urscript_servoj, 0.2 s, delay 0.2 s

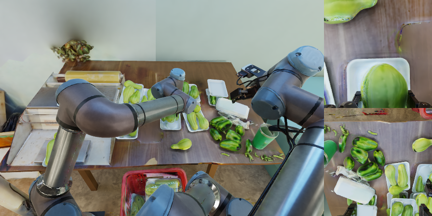R joints 44 -126 111 -94 -70 -40, 372 -370 420, 47 0 -88, 3 100 2, 88. L joints 43 -55 77 -110 -88 -41, 582 -105 99, 0 5 -100, 9 99 5, 65. Camera -128 -4 898, 69 -4 -72, -3 -100 3
servoj([0.7684, -2.2033, 1.9331, -1.6425, -1.2285, -0.6999]) # right
rq_move(0) # right
servoj([0.7513, -0.9530, 1.3501, -1.9243, -1.5383, -0.7097]) # left
rq_move(66) # left

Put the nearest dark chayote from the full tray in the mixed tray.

servoj([0.7525, -0.9704, 1.3393, -1.9013, -1.5380, -0.7091]) # left
